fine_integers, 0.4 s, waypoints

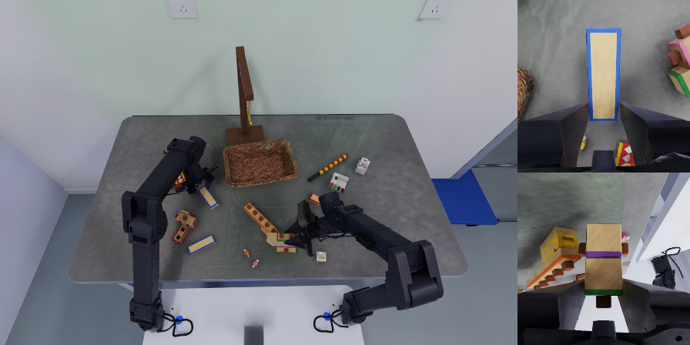R 218 -113 98, -7 84 -54, -96 10 27, 31. L 421 181 76, 0 -10 -100, -57 82 -8, 31. Camera -92 -8 955, 56 -2 -83, -3 -100 1
21840,-11325,9831,-14586,18731,10833,3131,42147,18117,7622,9207,-29691,1406,3062

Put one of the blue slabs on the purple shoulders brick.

21525,-10788,10664,-8609,23706,14196,44,40305,14161,10649,6359,-30175,2817,0
